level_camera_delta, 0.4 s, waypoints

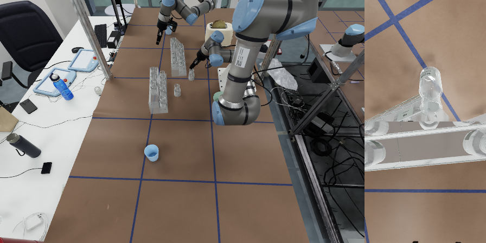R -192 799 1309, -35 94 2, -4 0 -100, 51. L 69 866 1105, -43 86 27, -53 0 -85, 57. Camera 1000, -1 82 58, 100 1 0

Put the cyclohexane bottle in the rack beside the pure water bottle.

R500500500500500500501 L491550509500500500501
